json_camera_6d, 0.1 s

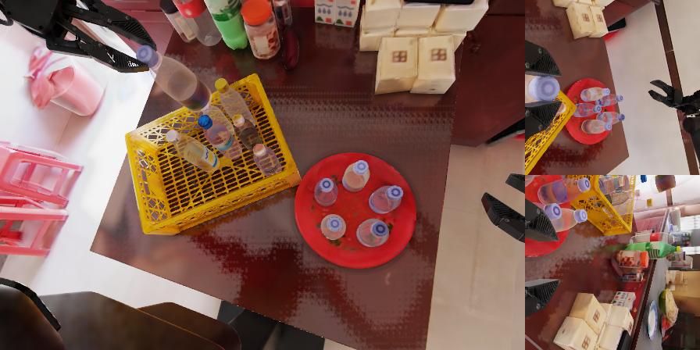R 394 26 417, -43 -60 68, 80 -61 -3, 46. L -187 -191 402, 87 33 36, -35 93 0, 29. Camera 731, -22 -25 -94
{"right": {"position": [0.394, 0.026, 0.417], "rotation": [-0.427, -0.526, -0.735, 0.795, -0.605, -0.029], "gripper": 0.046}, "left": {"position": [-0.187, -0.191, 0.402], "rotation": [0.333, 0.125, -0.935, -0.355, 0.935, -0.001], "gripper": 0.029}}

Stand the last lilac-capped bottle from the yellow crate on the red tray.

{"right": {"position": [0.394, 0.026, 0.416], "rotation": [-0.427, -0.527, -0.735, 0.795, -0.606, -0.027], "gripper": 0.046}, "left": {"position": [-0.139, -0.170, 0.379], "rotation": [0.277, 0.117, -0.954, -0.377, 0.926, 0.004], "gripper": 0.000}}
